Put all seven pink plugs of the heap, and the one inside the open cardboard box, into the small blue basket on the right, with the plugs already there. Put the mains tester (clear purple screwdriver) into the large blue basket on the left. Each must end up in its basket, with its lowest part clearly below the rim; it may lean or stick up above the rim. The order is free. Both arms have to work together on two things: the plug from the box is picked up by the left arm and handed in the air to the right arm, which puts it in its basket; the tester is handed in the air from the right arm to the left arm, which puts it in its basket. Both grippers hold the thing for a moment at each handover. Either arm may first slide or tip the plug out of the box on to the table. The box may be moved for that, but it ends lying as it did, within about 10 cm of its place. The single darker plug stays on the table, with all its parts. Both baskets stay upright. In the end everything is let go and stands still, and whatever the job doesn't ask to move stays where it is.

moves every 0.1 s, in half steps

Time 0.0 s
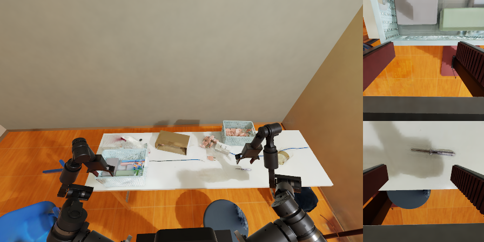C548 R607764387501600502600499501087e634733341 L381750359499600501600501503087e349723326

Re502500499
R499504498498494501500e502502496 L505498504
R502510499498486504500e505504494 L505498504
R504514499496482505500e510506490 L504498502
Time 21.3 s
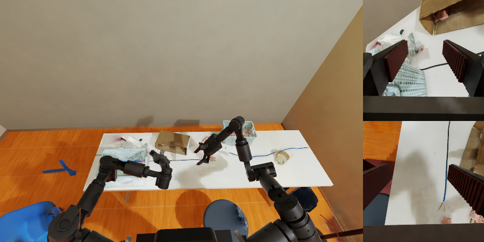C548 R523747386449586493486499599080e603727351 L453768412469565570586550491054e401702352

L497568537530474487500e541540482
L499562536533478488500e540540480
L502554533537482485500e541540477
L507548530537488485500e537540475
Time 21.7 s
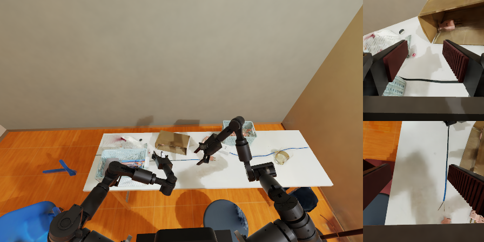C548 R523747386449586493486499599080e603727351 L453779420464550579591538518054e409710348

L513540528535492484500e534538475
L518532524534496482500e533536473
L524526519533500483500e530534473
L526520515531504485500e528532474
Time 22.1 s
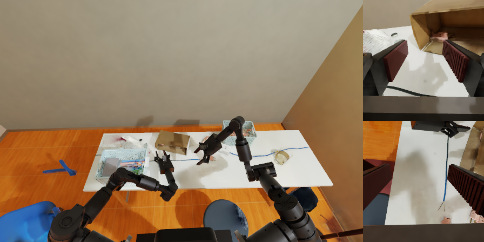C548 R523747386449586493486499599080e603727351 L457785425467533589594518528054e416717343

L530514513527506485500e522528476
L529510509522506486500e519524479
L528508504518506487500e519520481
L524506502514508489500e514516485
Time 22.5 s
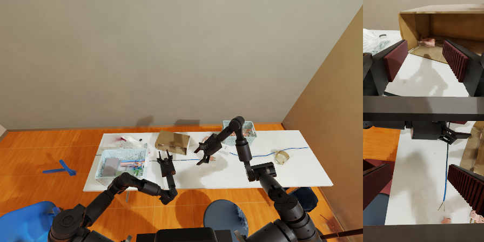C548 R523747386449586493486499599080e603727351 L463786426474522594597504526054e420721339

L518504501510506493500e509512488
L510502500506504498500e507508492
L504502499e505504496
L500502500
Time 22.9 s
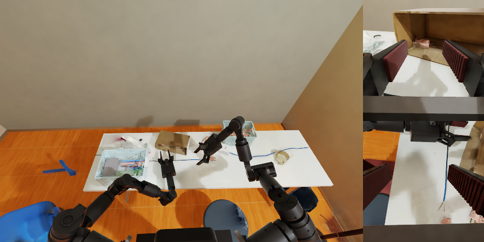C548 R523747386449586493486499599080e603727351 L465787427477519596597501523054e421723338

hold
hold
hold
L498500507500498500460
L497500512500500500460
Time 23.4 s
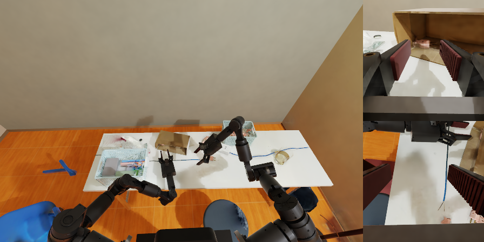C548 R523747386449586493486499599080e603727351 L465787427477519595597501523035e421723338

L497500520500500500469
L493502525500500500489
L493500528500500500505
L493500528500500500505
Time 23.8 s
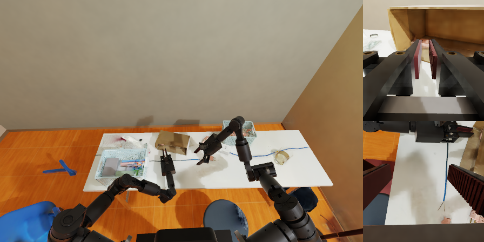C548 R523747386449586493486499599080e603727351 L464789431477519595597501523011e420723338

L495502526
L493502528
L493500528
L495500526
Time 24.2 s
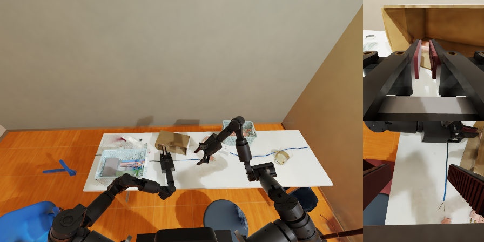C548 R523747386449586493486499599080e603727351 L463789437477519595597500523012e420722339

L495500526
L493502528
L493502528
L493500528
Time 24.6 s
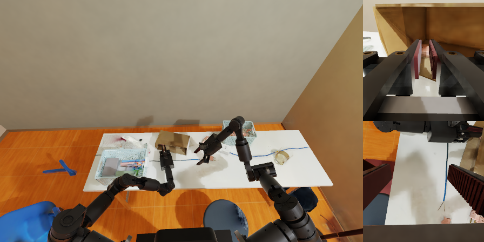C548 R523747386449586493486499599080e603727351 L461789442477519595597500523012e421722339

L495500526
L495500526
L493502528
L495502526
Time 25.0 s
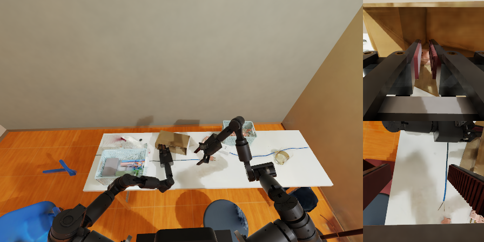C548 R523747386449586493486499599080e603727351 L459789448477519595597500524012e421722338

L495502526
L495500526
L495500526
L495502526
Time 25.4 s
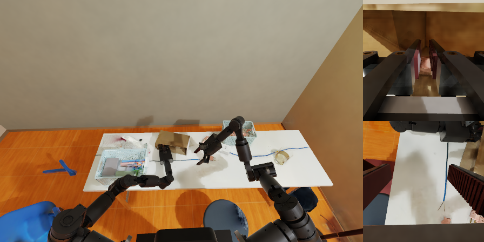C548 R523747386449586493486499599080e603727351 L459789454477519595597500523012e423723337

L495502524
L494500522
L496504515
L497508510499500498500
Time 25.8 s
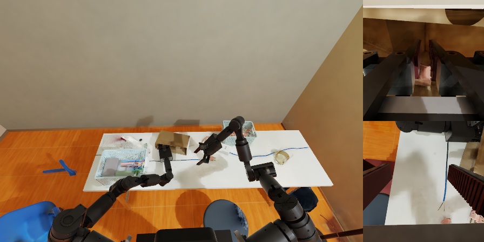C548 R523747386449586493486499599080e603727351 L458789458477519596597500523012e424724336

L500518503496502498500
L498522501494500499500
L502518499
L497510500497500500500
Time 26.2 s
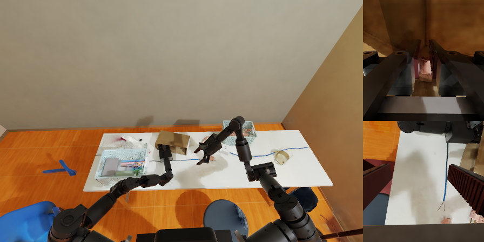C548 R523747386449586493486499599080e603727351 L458792459477521595597500523012e424724336

L503508488489500498500e477472532
L506504481482500496500
L508500477481500494500
L507502475484500495500
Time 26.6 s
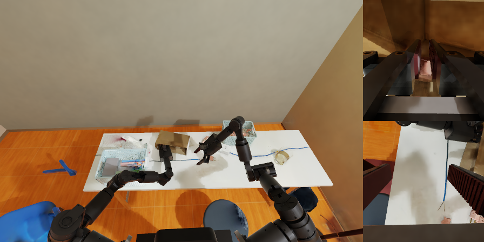C548 R523747386449586493486499599080e603727351 L459793455478532592597501523012e419718342

L507502475486500495500
L508502474488500497500
L510502473488500497500
L510502473486500495500
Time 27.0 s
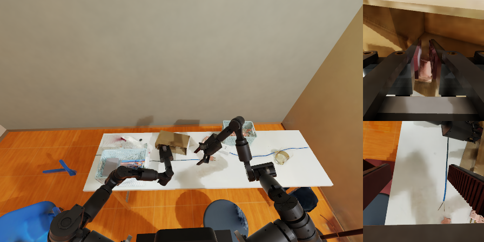C548 R523747386449586493486499599080e603727351 L460793450479540589597500523012e415713346

L510502473486500495500
L510502473488500497500
L510502473490500497500
L510504473492500499500
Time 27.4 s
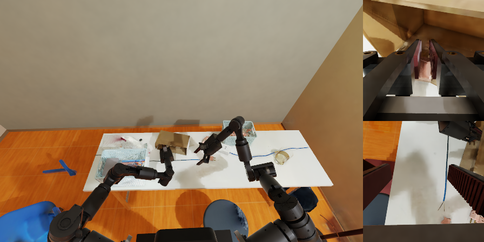C548 R523747386449586493486499599080e603727351 L462793445479547586597500523012e413710348

L507506472492500499500
L510504473493500498500
L510504473493500498500
L509504471492500499500
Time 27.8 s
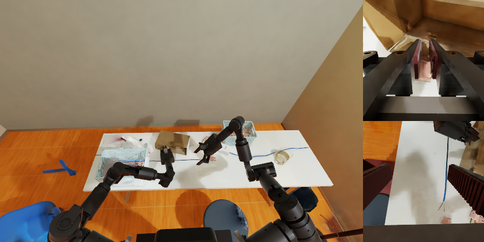C548 R523747386449586493486499599080e603727351 L464794440480552583597501523012e412709348

L510504473492500499500
L511504472492500496500
L510504470492500496500
L507502472493500498500
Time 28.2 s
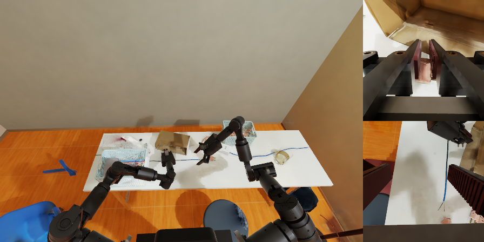C548 R523747386449586493486499599080e603727351 L466795433481557580597500523012e411708349

L504500485
L505500486496500501500
L507500482494500499500
L507502482
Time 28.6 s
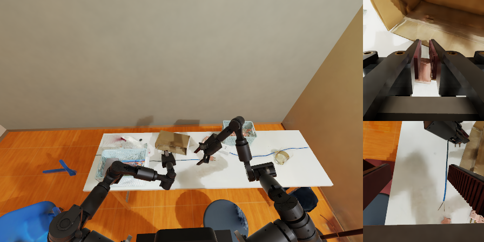C548 R523747386449586493486499599080e603727351 L467795430482560578597500523012e411708349

L503494488
L504486489497500500500
L504478495
L500474500
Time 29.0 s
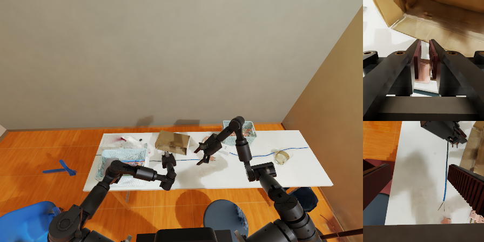C548 R523747386449586493486499599080e603727351 L468793427482562577597500523012e410706350

L498470504
L500472503
L500476503
L500482503
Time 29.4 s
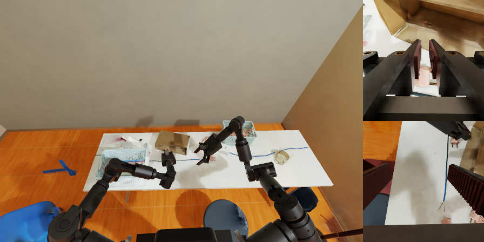C548 R523747386449586493486499599080e603727351 L468788428482561577597500523012e409704351

L498490501
hold
hold
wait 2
R489496516497504512500e503512490
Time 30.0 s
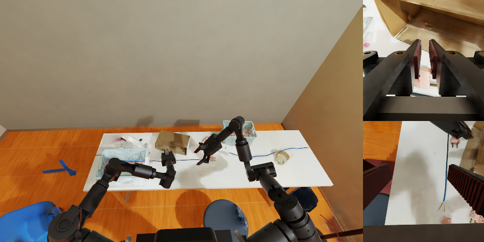C548 R522747387448585493486499599080e603729350 L468787428482561577597500523012e409703351

R476484555495518541500e513540470
R485476593496532558500e523562451
R505482588497530547500e521552455
R510494544497514520500e509522478
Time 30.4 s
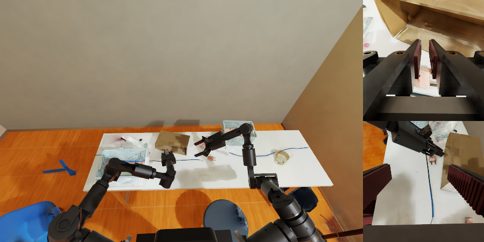C548 R521744401425566502503500600080e606737343 L468787428482561577597500523012e409703351

R504500509
hold
hold
hold
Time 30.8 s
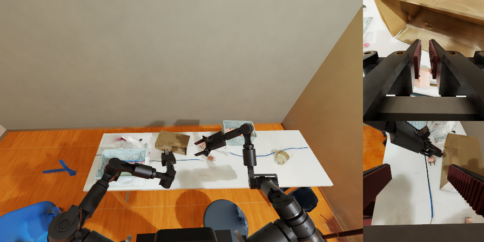C548 R521744402424565503504500600080e606737343 L468787428482561577597500523012e409703351

R500500500500502500469 L500500500500500500540
R500500500500502500469 L502500499500500500540
R500500500501500502477 L500500500500500500538
L500500500500500500519
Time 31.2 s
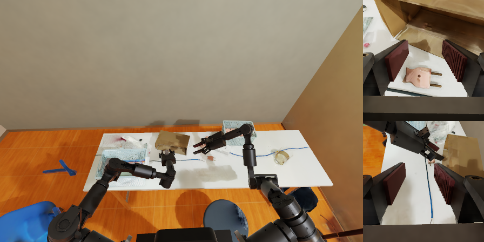C548 R521744402424565503504500600043e606737343 L468787428482561577597500523052e409703351

R500500500500500500505 L500500500500500500508
hold
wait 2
L500500500498502501500e498498501
L496502501495502504500e497498502
